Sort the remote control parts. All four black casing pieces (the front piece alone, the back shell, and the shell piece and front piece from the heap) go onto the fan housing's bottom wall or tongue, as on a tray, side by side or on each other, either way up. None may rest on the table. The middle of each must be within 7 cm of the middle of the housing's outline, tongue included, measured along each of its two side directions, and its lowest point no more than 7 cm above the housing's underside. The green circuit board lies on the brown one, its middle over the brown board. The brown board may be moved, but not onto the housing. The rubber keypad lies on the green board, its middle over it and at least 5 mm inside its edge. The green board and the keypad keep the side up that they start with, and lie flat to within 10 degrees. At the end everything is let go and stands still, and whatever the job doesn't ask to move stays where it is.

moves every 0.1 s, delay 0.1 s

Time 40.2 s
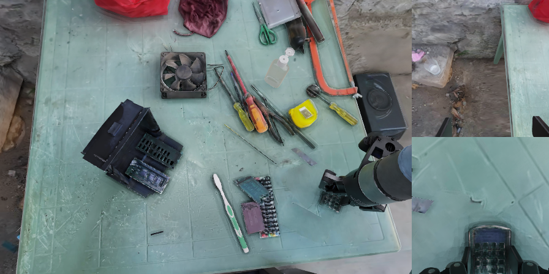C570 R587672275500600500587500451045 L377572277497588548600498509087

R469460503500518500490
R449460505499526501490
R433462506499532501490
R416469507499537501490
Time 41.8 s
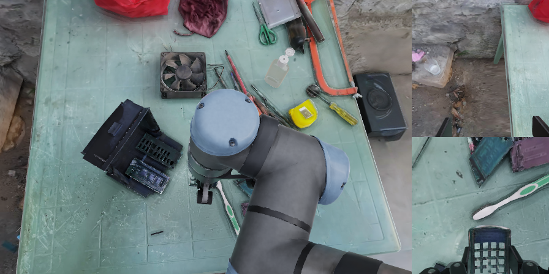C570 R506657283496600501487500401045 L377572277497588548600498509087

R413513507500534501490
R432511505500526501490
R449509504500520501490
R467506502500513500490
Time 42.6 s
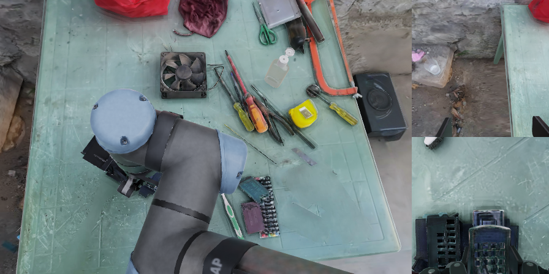C570 R478661285496600502452500412045 L377572277497588548600498509087

R498501500
hold
hold
hold
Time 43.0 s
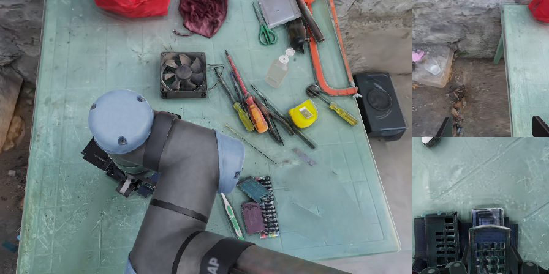C570 R478661286496600502451500413045 L377572277497588548600498509087

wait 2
R500502500
R501505500
R501511500
R501517500
R501519500
R501520500
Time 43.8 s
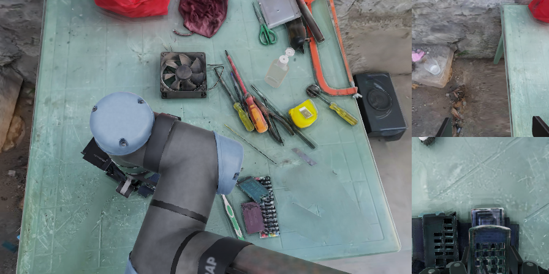C570 R478663286495600502451500413045 L377572277497588548600498509087

R501517500
R502513500
R502509500
R502505500
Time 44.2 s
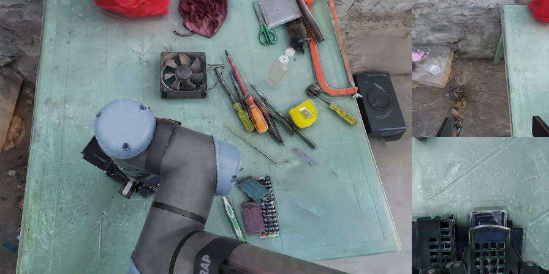C570 R478667286495600502451500413045 L377572277497588548600498509087

R502503500500499500514
R501502500500499500509
R501501500500499500509
R501501500500500500509
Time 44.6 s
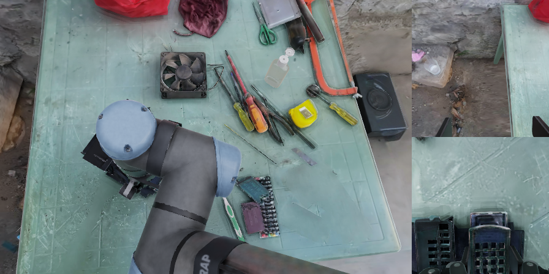C570 R478668286495600502452500412045 L377572277497588548600498509087

R501500500500500500509
hold
hold
hold
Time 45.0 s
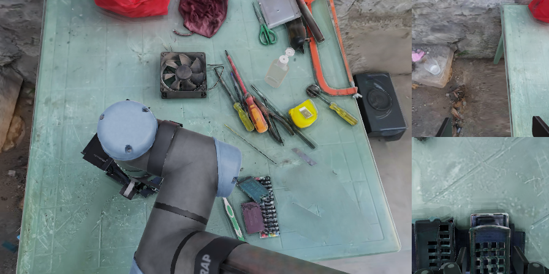C570 R478668286496600502452500412054 L377572277497588548600498509087

hold
R499497500
R499495500
R504491498500498500500
R509487496500497500500
R524484490500491499500
R539484484500487499500
R559485476499480498528
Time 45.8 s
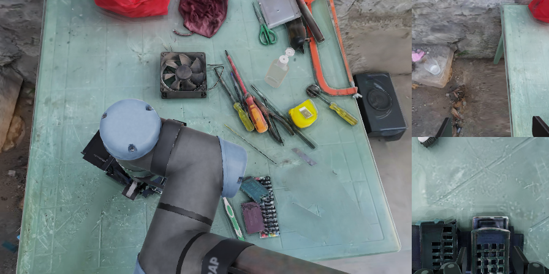C570 R481666285496600502454500411054 L377572277497588548600498509087

R574486470499474498528
R587490466499470498528
R594493463499467498528
R597497462500466498518
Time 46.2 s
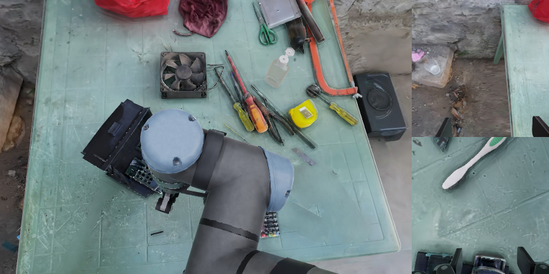C570 R497662278497600501472500404071 L377572277497588548600498509087

R598501461500466498500
R591505464500469498500
R585508466500471498500
R569511473500476498500
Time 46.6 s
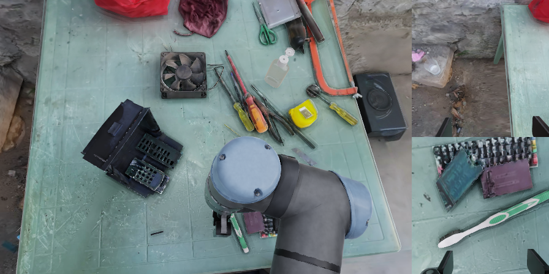C570 R520662269499600500500500400082 L377572277497588548600498509087

R555514478500481499500
R536515486500487499500
R522515491500492500500
R512511495500496500500
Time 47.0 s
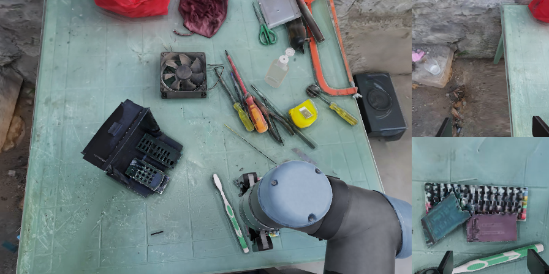C570 R534665263500600500516500401082 L377572277497588548600498509087

R506507498
R502504499
R501502499
hold
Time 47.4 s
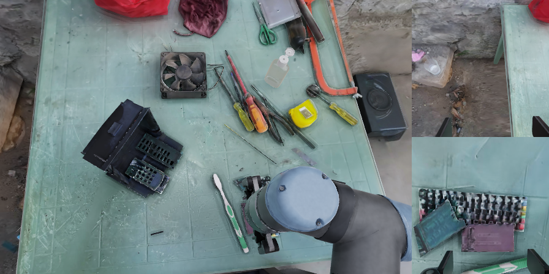C570 R536667262500600500519500402082 L377572277497588548600498509087

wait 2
R499503500
R499506500
R499512501
R498517501
R499520501
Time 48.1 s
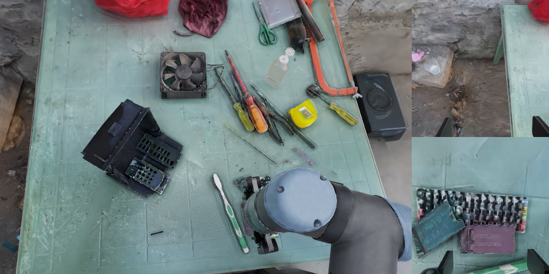C570 R536669262500600500519500402082 L377572277497588548600498509087

R499521501500501500500
R499517501
R499513501
R500508500
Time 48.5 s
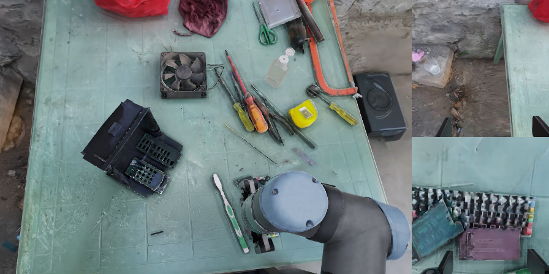C570 R535674262500600500519500402082 L377572277497588548600498509087

R500505500
R500503500
hold
R500500500500500500475
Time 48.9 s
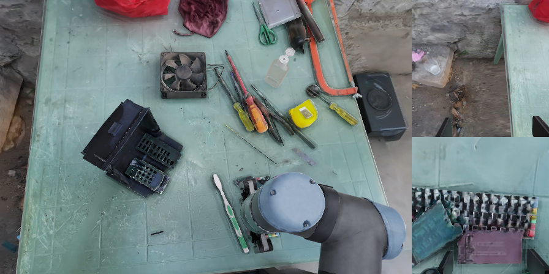C570 R535675262500600500518500402082 L377572277497588548600498509087

R500500500500500500475
R500500500500500500475
hold
R500500500500500500484
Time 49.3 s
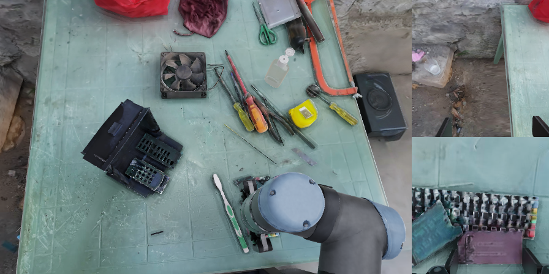C570 R535675262500600500518500402071 L377572277497588548600498509087

R500500500500500500487
R500500500500500500487
R500498500500500500460
R500496500500500500460
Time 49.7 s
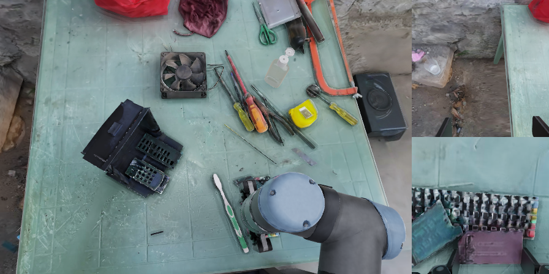C570 R535675262500600500518500402070 L377572277497588548600498509087

R498488500500500500460
R495480499
R491471499500499502490
R488466498
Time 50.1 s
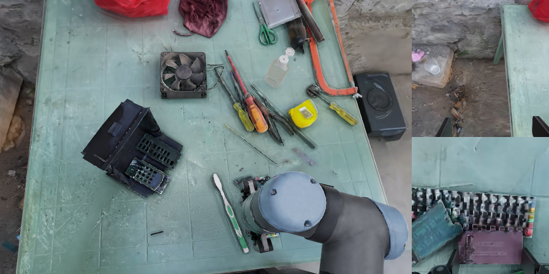C570 R535673262500600500518500402070 L377572277497588548600498509087

R488467498
R489471497500499502490
R492479498
R495487499
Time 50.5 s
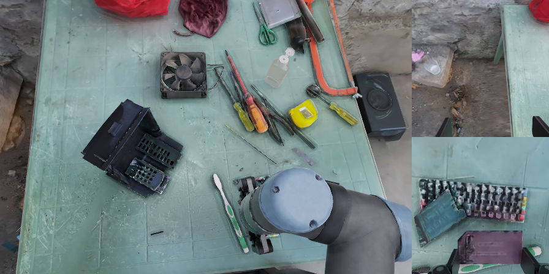C570 R533666261499600500519500402070 L377572277497588548600498509087

R497492499
R498496500
R498497500
R499498500
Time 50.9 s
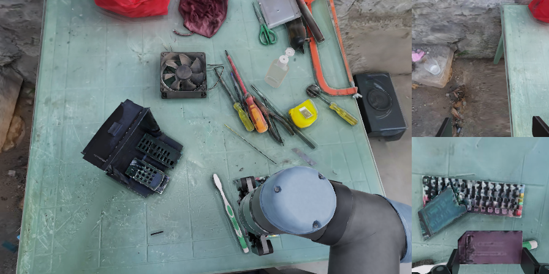C570 R532663261498600500519500402070 L377572277497588548600498509087

hold
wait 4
R494501498499499501490
R487501497499499502490
R470502493499498505490
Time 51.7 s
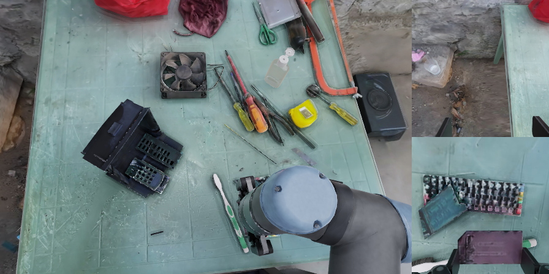C570 R531663261498600500519500402070 L377572277497588548600498509087

R456503490498497508490
R444509487498495510490
R436514485497495511490
R443523486497495510490
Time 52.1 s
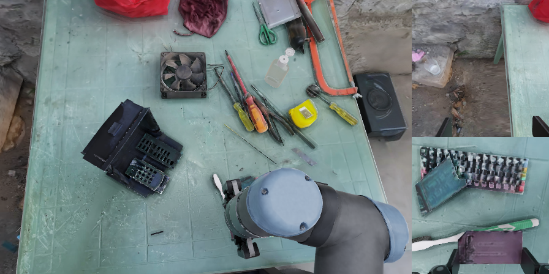C570 R522664259492600498522500402070 L377572277497588548600498509087

R452530488498496509490
R467531492498497506490
R479530495499498504490
R489523497
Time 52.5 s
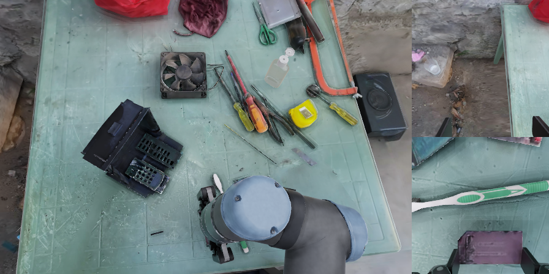C570 R510670257485599496525500403070 L377572277497588548600498509087

R495517498
R499511499
R500507499
R501504500500500500514
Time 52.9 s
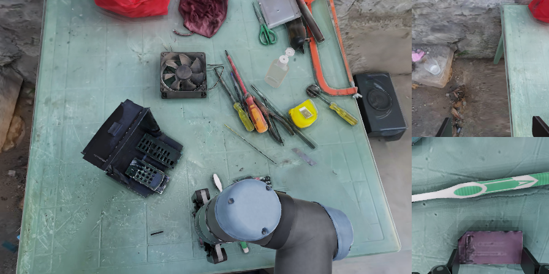C570 R508674256483598495526500403070 L377572277497588548600498509087

R501503500500499500513
R501502500500499500513
R501502500500499500513
R501501500500500500513
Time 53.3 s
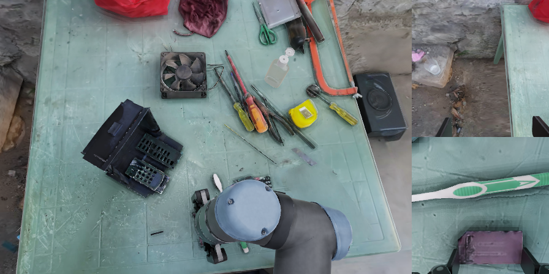C570 R508674256483598495527500404076 L377572277497588548600498509087

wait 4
R500497500
R500495500
R503487503501504499500
R506479505501508499500
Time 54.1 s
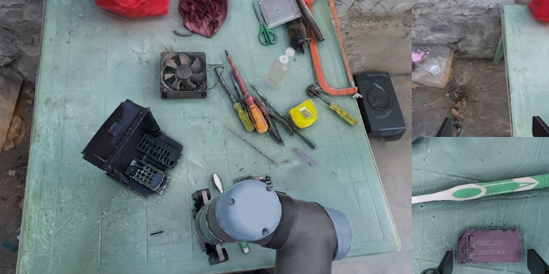C570 R508675256483598495526500403082 L377572277497588548600498509087

R517470514503521497500
R527464523505532495500
R545465536506548492470
R559468546507561489470
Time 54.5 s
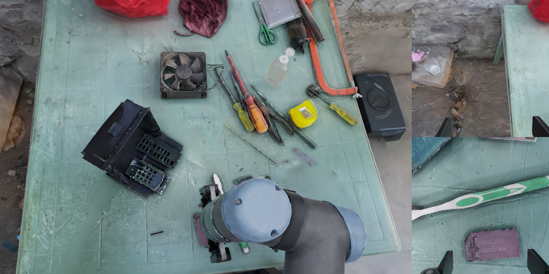C570 R512669259485599500512501401082 L377572277497588548600498509087

R568477552506566487470
R572486554505568486490
R562494547503558488480
R551501540502548490495
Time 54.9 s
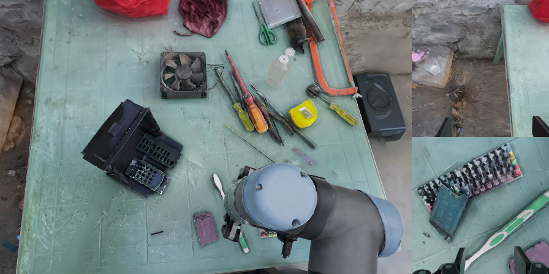C570 R527663270498600509461507408055 L377572277497588548600498509087

R535506527501533494500
R522509518501520496500
R513508510500511498500
R506505505500505499500
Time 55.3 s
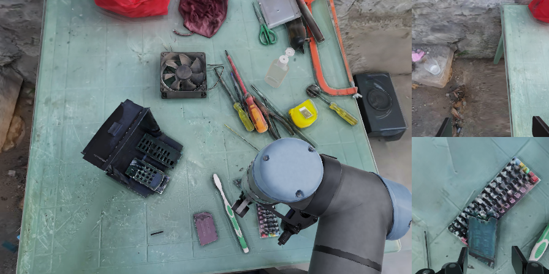C570 R537664278507599509435511425052 L377572277497588548600498509087

R503503503
R501502501
hold
hold
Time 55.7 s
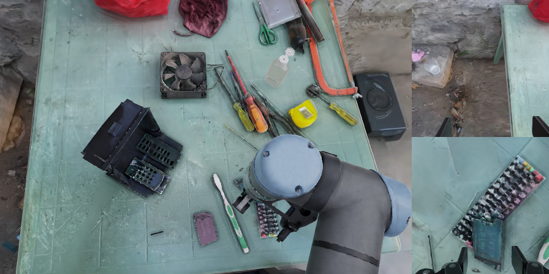C570 R538665279508599508432512427052 L377572277497588548600498509087

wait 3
R501502500
R501505500
R502511501
R503516501
R503519501
R503520501
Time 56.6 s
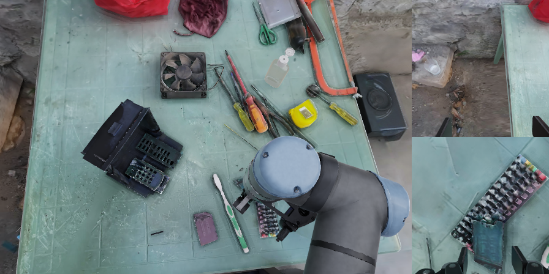C570 R539667279508599508432512427052 L377572277497588548600498509087

R503517501
R502513501
R501508501
R501505500
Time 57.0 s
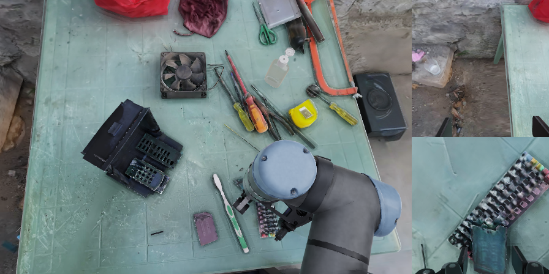C570 R539671279508599508432512427052 L377572277497588548600498509087

R500502500
hold
R500500500500499501474
R500500500500499501474
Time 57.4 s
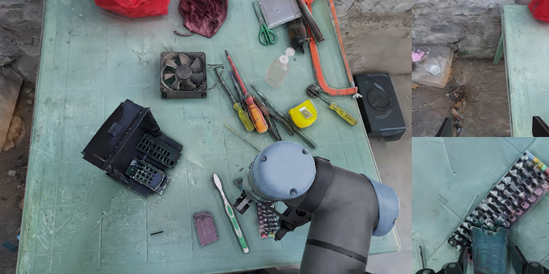C570 R539672279508599508432512427052 L377572277497588548600498509087

R500500500499499500474
hold
R500499500500500500484
R500499500500500500488
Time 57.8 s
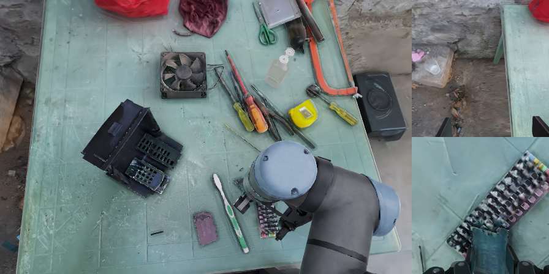C570 R540672279508599508433511427039 L377572277497588548600498509087

R500500500500500500488
R499500500500500500488
R500498500
R500496500
R498488499
R497480498500502501490
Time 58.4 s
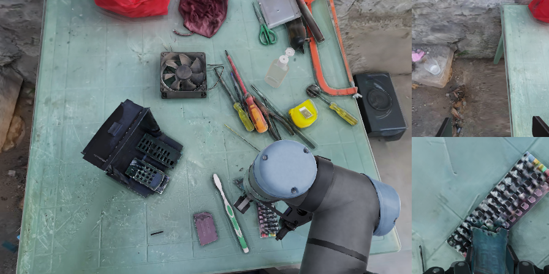C570 R540672279508599508433511427039 L377572277497588548600498509087

R494472495500503501490
R492467493500505501490
R491469492500505501490
R492472493500505501490
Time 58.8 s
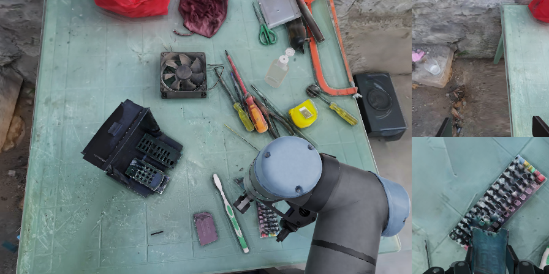C570 R538666278508599508431511428039 L377572277497588548600498509087

R494481495500503501490
R496488497
R498493498
R499497499
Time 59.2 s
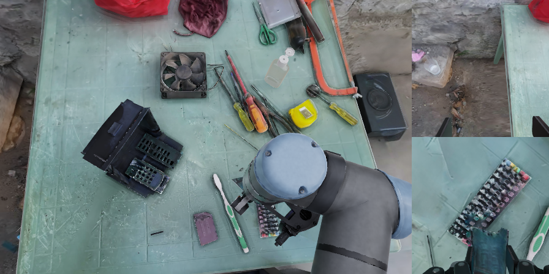C570 R537661277507599508429510430039 L377572277497588548600498509087

hold
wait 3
R494501495500503501490
R488502490500507502490
R473502477500515504490
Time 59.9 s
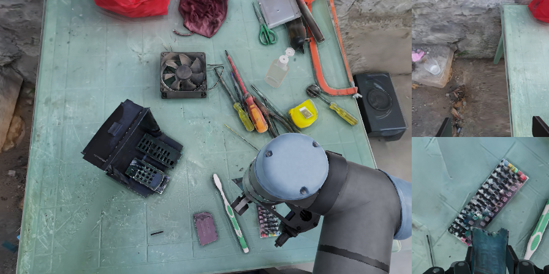C570 R536660276507599508428510431039 L377572277497588548600498509087

R459502465500523506490
R446507453500531507490
R437512445501537509490
R441522448501535508490
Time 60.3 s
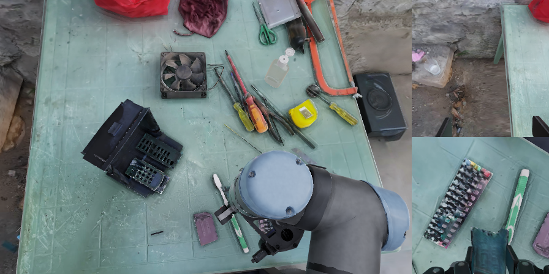C570 R528661269504600507417507444039 L377572277497588548600498509087

R447530454501532508490
R462533467501523506490
R475533478501516504490
R487527487501509502490
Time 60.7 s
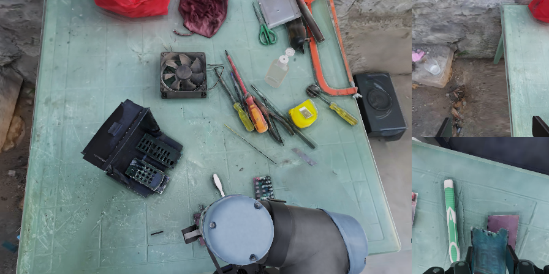C570 R514666258499600507405501468039 L377572277497588548600498509087

R494520493501505501490
R498513497
R500508499
R500505500500500500514
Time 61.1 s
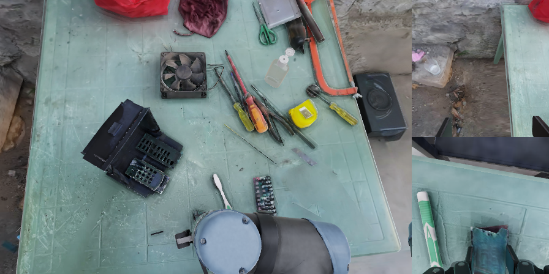C570 R511672256498600508404500473039 L377572277497588548600498509087

R501503500500500499513
R501502500500500499513
R501501500500500499513
R501500500500500500511
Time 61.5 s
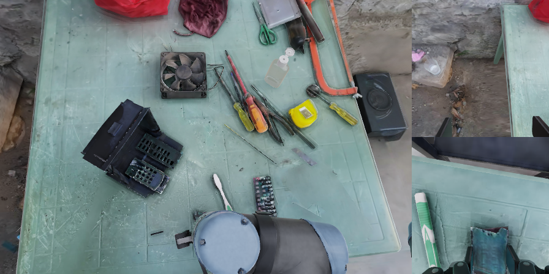C570 R512673256498600508404500474046 L377572277497588548600498509087

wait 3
R499497500
R500495500
R504488502
R508482503499501499500
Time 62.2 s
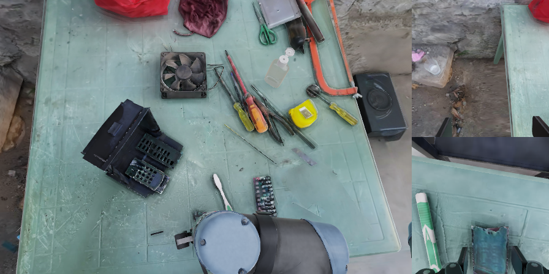C570 R512672256498600508404500474052 L377572277497588548600498509087

R522474509498504499500
R535468514497506499500
R554470522496509499507
R571475528495511499507
